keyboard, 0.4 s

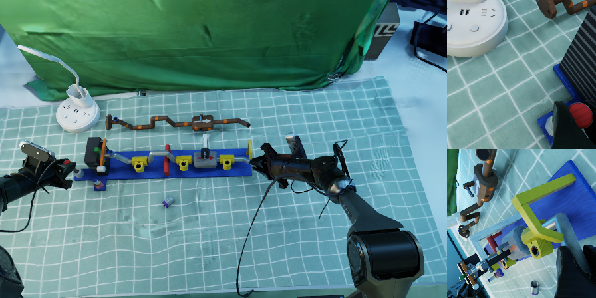R 105 815 344, -65 66 37, 44 73 -52, 15. L -426 813 338, 32 70 64, 90 -1 -44, 18. Camera 902, 1 90 43, 100 -2 0

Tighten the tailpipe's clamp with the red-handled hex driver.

R> x15 L> d1 r13 s1 x13
